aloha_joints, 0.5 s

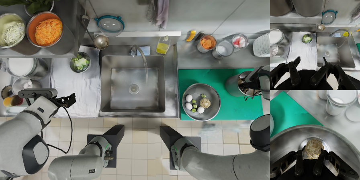R joints -32 29 -12 -114 36 137 -115, 472 -685 73, 22 22 -95, 70 -71 0, 56. L joints 4 -65 7 -162 2 126 7, 350 367 410, 50 -1 -87, 0 -100 1, 88. Camera 299 0 1018, 12 5 -99, 1 -100 -5
[0.065, -1.134, 0.121, -2.826, 0.038, 2.193, 0.127, 1.00, -0.556, 0.514, -0.215, -1.988, 0.622, 2.399, -2.012, 0.64]

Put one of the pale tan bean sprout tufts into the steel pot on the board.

[0.065, -1.134, 0.121, -2.826, 0.038, 2.193, 0.127, 1.00, -0.573, 0.533, -0.200, -1.970, 0.623, 2.403, -2.018, 0.63]
